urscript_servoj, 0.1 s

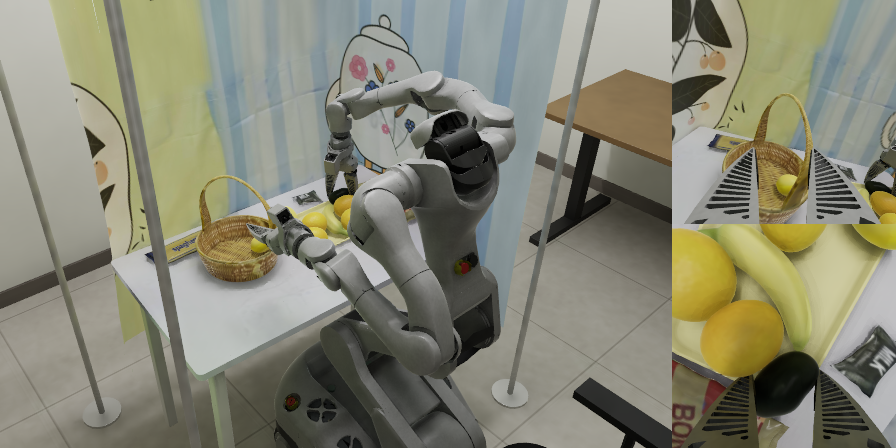R joints 25 -28 -124 -58 19 0 66, 614 -227 36, 1 -4 -100, 90 44 -1, 81. L joints 130 3 -16 -167 -34 31 1, 410 226 244, 97 -12 -22, -6 -96 29, 69. Camera -853 1010 1237, 64 -53 -56, -64 -77 0
servoj([0.4321, -0.4815, -2.1625, -1.0110, 0.3320, 0.0078, 1.1597]) # right
rq_move(84) # right
servoj([2.2771, 0.0583, -0.2777, -2.9103, -0.5929, 0.5342, 0.0221]) # left
rq_move(107) # left

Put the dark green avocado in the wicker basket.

servoj([0.4321, -0.4849, -2.1632, -1.0181, 0.3284, 0.0050, 1.1576]) # right
rq_move(106) # right
rq_move(106) # left
